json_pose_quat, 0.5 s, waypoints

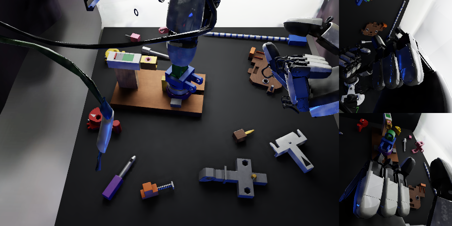R 478 -134 159, 91 41 -9, 35 -62 71, 26, tips 40 98 67, 43 46 72, 23 74 4, 38 72 -9, 49 71 -26. L 442 12 201, -33 -34 -88, 90 -40 -19, 75, tips 30 -123 77, 31 -22 80, 17 -76 7, 31 -76 -4, 42 -80 -24. Camera 138 46 463, 56 0 -83, -4 -100 -3
{"right": {"position": [0.478, -0.134, 0.159], "rotation": [0.122, 0.604, 0.421, 0.665], "gripper": 0.026, "thumb": [0.040, 0.098, 0.067], "index": [0.043, 0.046, 0.072], "middle": [0.023, 0.074, 0.004], "ring": [0.038, 0.072, -0.009], "little": [0.049, 0.071, -0.026]}, "left": {"position": [0.442, 0.012, 0.201], "rotation": [0.048, 0.801, 0.545, -0.241], "gripper": 0.075, "thumb": [0.030, -0.123, 0.077], "index": [0.031, -0.022, 0.080], "middle": [0.017, -0.076, 0.007], "ring": [0.031, -0.076, -0.004], "little": [0.042, -0.080, -0.024]}}

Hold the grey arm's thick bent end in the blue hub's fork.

{"right": {"gripper": 0.031, "index": [0.043, 0.047, 0.072]}, "left": {"position": [0.335, -0.011, 0.113], "rotation": [0.194, 0.723, 0.613, -0.253], "gripper": 0.081}}
